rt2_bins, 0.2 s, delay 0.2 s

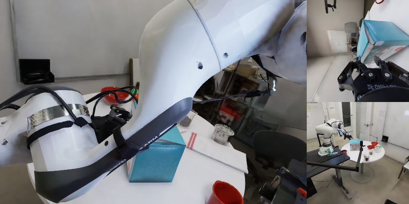R 594 164 177, 7 -97 -24, -3 24 -97, 55. Camera 247 504 504, 57 -70 -42, -69 -69 22

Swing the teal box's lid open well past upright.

0 127 127 137 128 127 128 93
